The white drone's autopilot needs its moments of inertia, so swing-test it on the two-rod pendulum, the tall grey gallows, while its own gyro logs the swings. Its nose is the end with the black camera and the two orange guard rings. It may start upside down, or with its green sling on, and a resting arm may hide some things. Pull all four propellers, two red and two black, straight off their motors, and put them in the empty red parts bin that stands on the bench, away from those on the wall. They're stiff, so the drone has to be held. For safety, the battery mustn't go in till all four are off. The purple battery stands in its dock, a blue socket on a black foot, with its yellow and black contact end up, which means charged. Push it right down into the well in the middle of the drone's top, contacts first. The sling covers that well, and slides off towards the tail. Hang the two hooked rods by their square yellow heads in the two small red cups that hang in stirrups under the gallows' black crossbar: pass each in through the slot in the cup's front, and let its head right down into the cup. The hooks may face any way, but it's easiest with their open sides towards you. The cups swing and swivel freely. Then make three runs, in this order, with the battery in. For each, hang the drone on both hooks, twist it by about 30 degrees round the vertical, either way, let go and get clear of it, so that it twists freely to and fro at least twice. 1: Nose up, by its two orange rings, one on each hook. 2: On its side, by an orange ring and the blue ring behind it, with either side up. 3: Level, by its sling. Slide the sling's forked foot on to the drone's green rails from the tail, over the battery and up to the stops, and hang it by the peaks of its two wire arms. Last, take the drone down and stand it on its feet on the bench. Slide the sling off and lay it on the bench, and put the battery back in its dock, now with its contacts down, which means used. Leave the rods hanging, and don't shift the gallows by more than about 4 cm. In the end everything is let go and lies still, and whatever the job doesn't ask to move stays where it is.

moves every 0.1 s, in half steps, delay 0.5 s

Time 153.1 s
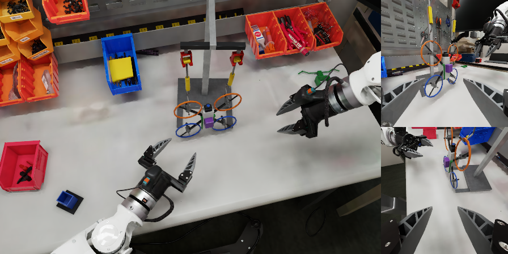C562 R560693355439579505507499600050e621612278 L494701341556501583583501444078e406664226

hold
hold
hold
hold
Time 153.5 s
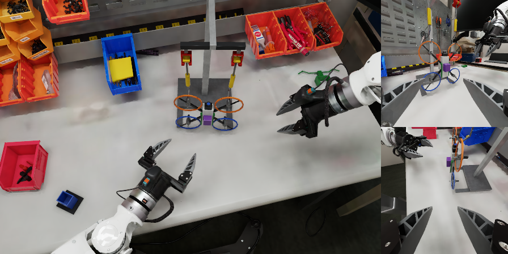C562 R560693355439579505507499600050e621612278 L494701341556502583583500444078e406664226

hold
hold
hold
hold
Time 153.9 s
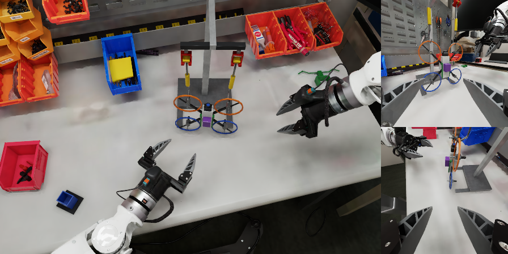C562 R560693355439579505507499600050e621612278 L494701341556502583583500444078e406664226

hold
hold
hold
hold
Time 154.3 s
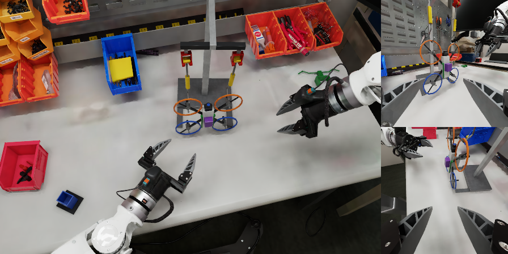C562 R560693355439579505507499600050e621612278 L494701341556502583583500444078e406664226

hold
hold
hold
hold
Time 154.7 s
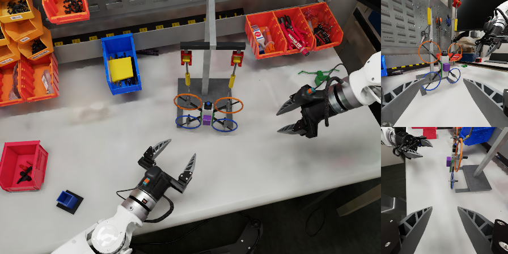C562 R560693355439579505507499600050e621612278 L494701341556502583583500444078e406664226

hold
hold
hold
hold
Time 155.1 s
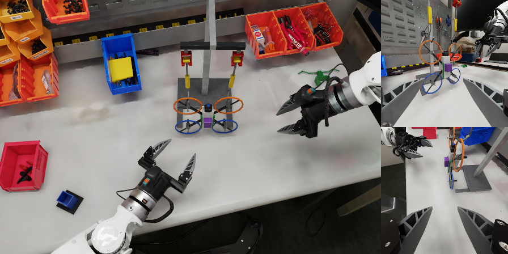C562 R560693355439579505507499600050e621612278 L494701341556502583583500444078e406664226

hold
hold
hold
hold
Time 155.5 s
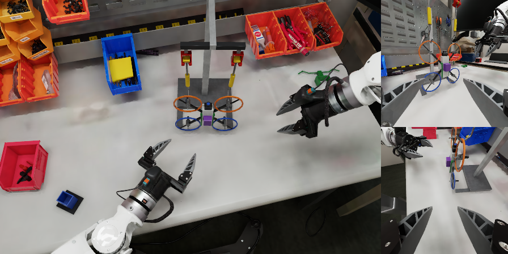C562 R560693355439579505507499600050e621612278 L494701341556502583583500444078e406664226

hold
hold
hold
hold
